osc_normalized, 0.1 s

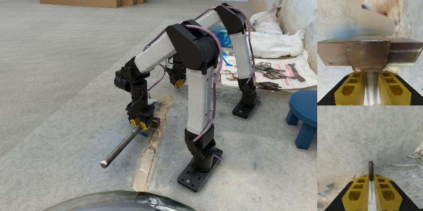R 343 -171 34, 0 1 -100, -44 -90 -1, 8. L 267 209 42, -2 0 -100, -98 -19 2, 20. Camera -194 741 583, 49 -69 -54, -81 -58 0

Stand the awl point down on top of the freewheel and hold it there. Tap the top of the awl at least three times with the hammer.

[-0.002, 0.001, -0.013, 0.000, 0.000, 0.000, 1.00, -0.002, 0.000, -0.018, 0.000, 0.000, 0.000, 1.00]
